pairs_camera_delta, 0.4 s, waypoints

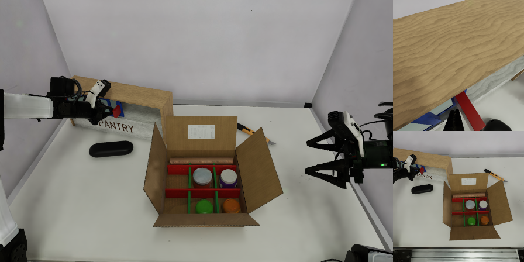R 261 57 546, -86 8 51, -35 63 -70, 85. L -305 -72 880, 62 -3 79, 69 49 -52, 0. Camera 678, 2 -74 -67

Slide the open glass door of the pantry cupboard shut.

R: position x=+0 y=+0 z=+0 rotation rx=+0.1 ry=-0.1 rz=+0.0 grip=+1 | L: position x=+64 y=+14 z=-18 rotation rx=+0.1 ry=-0.1 rz=-0.9
